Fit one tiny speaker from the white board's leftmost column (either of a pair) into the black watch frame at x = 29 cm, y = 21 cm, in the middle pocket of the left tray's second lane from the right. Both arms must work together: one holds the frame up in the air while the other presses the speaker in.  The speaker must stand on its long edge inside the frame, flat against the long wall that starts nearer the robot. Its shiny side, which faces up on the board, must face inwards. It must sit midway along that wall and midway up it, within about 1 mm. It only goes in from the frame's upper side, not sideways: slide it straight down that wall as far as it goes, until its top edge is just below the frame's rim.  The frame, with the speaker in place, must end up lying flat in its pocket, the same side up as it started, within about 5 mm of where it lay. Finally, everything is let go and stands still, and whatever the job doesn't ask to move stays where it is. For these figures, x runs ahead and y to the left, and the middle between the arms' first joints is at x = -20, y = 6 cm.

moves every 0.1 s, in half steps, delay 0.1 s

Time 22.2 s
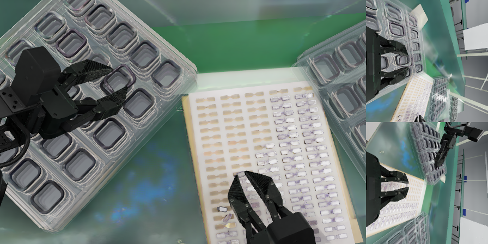C575 R522693279471556578593496537013e600621176 L470692320562561550564499423039e413641206

L496494505492490510490
L494494506492488510490
L491498505489488513490
L494496506493490511490
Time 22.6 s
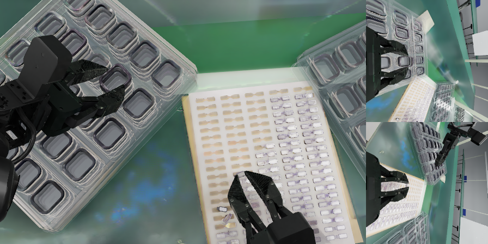C575 R522693279471556578593496537013e600621176 L468692320551570550571499429039e415642209

L501492506498496504490
L502496503
hold
hold
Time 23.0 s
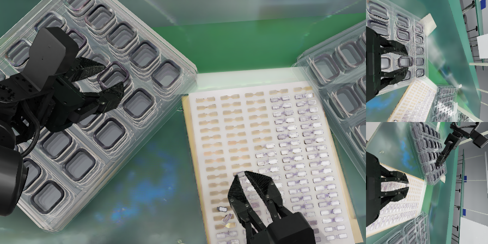C575 R522693279471556578593496537013e600621176 L468691321547572550573500432039e416642211

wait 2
L499506498
L499510498
L499508498
L499506498
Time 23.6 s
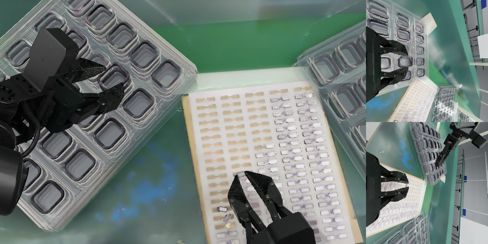C575 R522693279471556578593496537013e600621176 L468692321547573550573499431039e416642211

L500504500
L500506500
L500506500
L500504500500500500514
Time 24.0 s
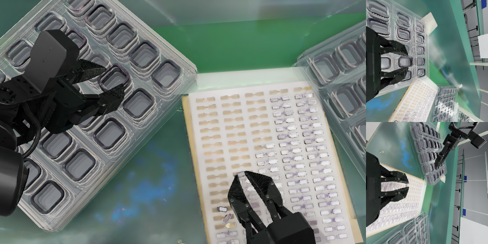C575 R522693279471556578593496537013e600621176 L468693321547573550573499431039e416642211

L500502500500500500508
L500500500500500500506
hold
hold
